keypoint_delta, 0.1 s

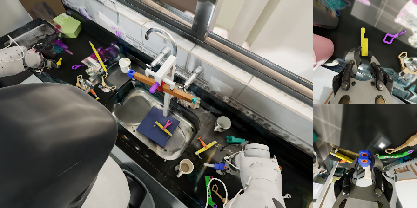R 308 874 106, -17 98 3, -17 0 -99, 35. L -634 880 716, 11 86 49, 98 1 -22, 17. Camera 931, 0 89 45, 100 0 0

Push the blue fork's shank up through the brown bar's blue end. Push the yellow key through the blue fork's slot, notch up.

R500500500499500490502500511 L500499501484498504518498497
